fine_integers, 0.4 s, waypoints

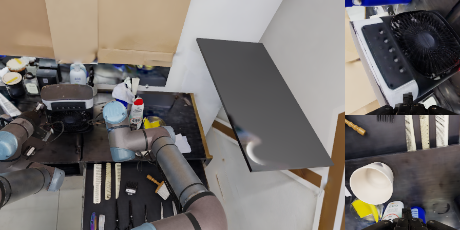R 635 122 182, 43 -3 -90, -14 99 -10, 0. L 604 451 229, 89 10 -45, -46 32 -83, 0. Camera 1 5 1121, 64 -7 -76, 16 -96 22
63514,12217,18243,-2155,26866,-929,16,60410,45138,22866,-12784,16723,-6713,40

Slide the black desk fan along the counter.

63527,12222,18261,-2148,26851,-924,0,56427,49467,18514,-14567,13237,-8954,5
